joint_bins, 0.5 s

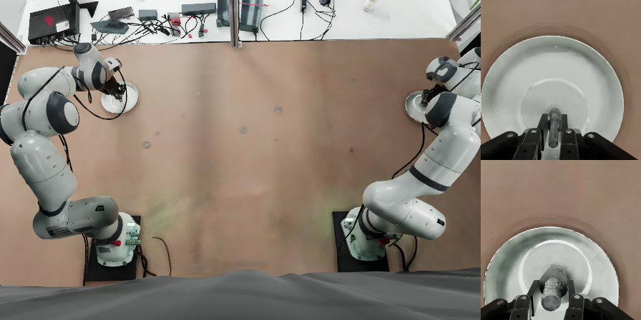R joints -31 45 -5 -88 5 132 -38, 576 -931 46, -2 0 -100, 1 -100 0, 36. L joints 12 35 -7 -105 6 140 1, 642 594 47, 0 0 -100, 1 -100 0, 18. Camera -143 -3 1309, 33 0 -95, -2 -100 -1

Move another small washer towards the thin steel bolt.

129 122 127 127 127 123 128 139 129 119 127 126 127 121 129 94
